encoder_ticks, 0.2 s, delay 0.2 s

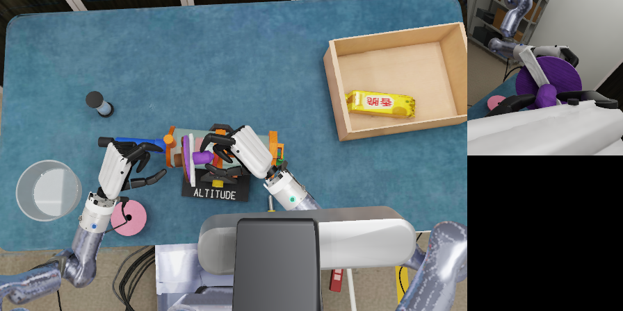R joints 35 -94 30 -109 98 -52 -174, 355 55 315, -19 98 -8, 85 20 49, 25, tips -31 82 144, -33 121 145, -39 82 102, -49 85 83, -67 89 77. L joints -24 -85 -7 -89 101 91 -27, 351 148 309, 4 -100 0, 71 3 71, 45, tips 39 73 145, 44 131 140, 48 81 97, 58 84 76, 74 85 68. Camera 220 1 1124, 17 0 -99, -3 -100 0
2450,975,2384,811,3162,1458,67,25,-31,82,144,-33,121,145,-39,82,102,-49,85,83,-67,89,77,1779,1083,1967,1031,3197,3085,1740,45,39,73,145,44,131,140,48,81,97,58,84,76,74,85,68

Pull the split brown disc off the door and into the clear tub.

2450,975,2384,811,3162,1457,65,0,-31,81,145,-33,121,145,-39,82,102,-49,85,83,-67,89,77,1787,1025,1958,979,3178,3082,1842,52,39,74,145,44,131,140,48,81,97,58,84,76,74,85,68
